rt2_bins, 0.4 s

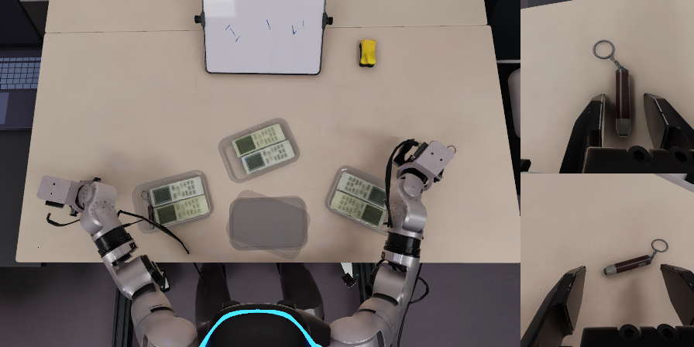R 365 -379 40, 68 -55 -48, -62 -78 0, 65. L 287 436 11, 15 68 -72, 98 -22 -1, 34. Camera 153 -13 846, 21 1 -98, -2 -100 -2

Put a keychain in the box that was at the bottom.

0 128 128 128 128 128 128 59 128 128 128 128 128 128 155
